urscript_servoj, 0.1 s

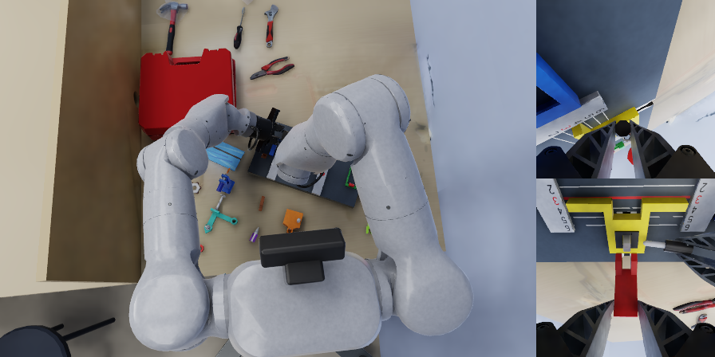R joints 31 -107 -73 -109 39 37 15, 439 -122 111, 59 -28 -76, 44 90 1, 19. L joints 10 -85 60 -43 119 49 28, 458 -68 50, -12 -78 -61, 77 -46 44, 11. Camera 22 50 1057, 30 -3 -95, -10 -99 0
servoj([0.5381, -1.8601, -1.2813, -1.9043, 0.6767, 0.6442, 0.2535]) # right
rq_move(196) # right
servoj([0.1773, -1.4863, 1.0409, -0.7587, 2.0770, 0.8596, 0.4826]) # left
rq_move(220) # left

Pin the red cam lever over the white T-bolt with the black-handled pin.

servoj([0.5324, -1.8598, -1.2883, -1.8953, 0.6642, 0.6272, 0.2557]) # right
rq_move(255) # right
servoj([0.2180, -1.4872, 1.0162, -0.6941, 2.0150, 0.8879, 0.5604]) # left
rq_move(255) # left
